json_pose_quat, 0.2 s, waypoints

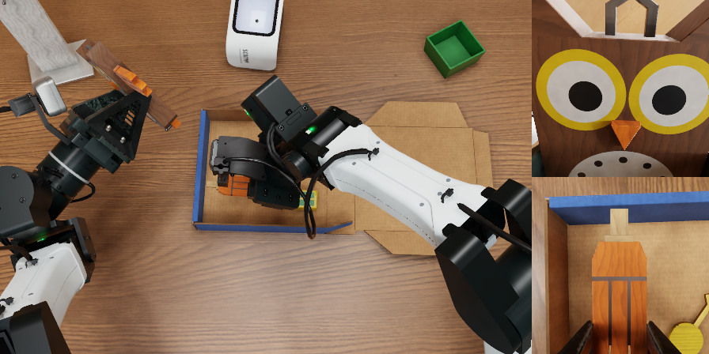R 305 84 76, 3 44 -90, 100 -8 -1, 29. L 362 223 270, 75 -65 11, -50 -44 75, 77. Camera 35 39 905, 32 3 -95, -1 -100 -4
{"right": {"position": [0.305, 0.084, 0.076], "rotation": [0.157, -0.718, -0.658, -0.164], "gripper": 0.029}, "left": {"position": [0.362, 0.223, 0.270], "rotation": [0.527, 0.664, 0.045, 0.529], "gripper": 0.077}}

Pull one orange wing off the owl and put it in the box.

{"right": {"position": [0.303, 0.081, 0.035], "rotation": [0.140, -0.712, -0.671, -0.151], "gripper": 0.019}, "left": {"position": [0.365, 0.227, 0.291], "rotation": [0.517, 0.651, 0.031, 0.554], "gripper": 0.056}}
